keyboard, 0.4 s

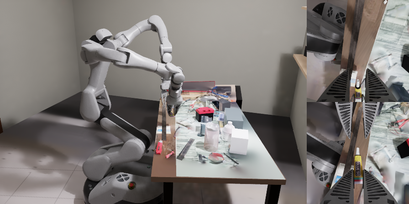R 124 708 1709, -5 91 42, 99 0 13, 26. L 106 699 1837, 5 95 -30, 99 0 14, 45. Camera 815, 0 34 94, 100 0 0

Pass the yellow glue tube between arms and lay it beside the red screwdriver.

R> d1 f7 s42 e4 x26 L> d9 f1 w14 q5
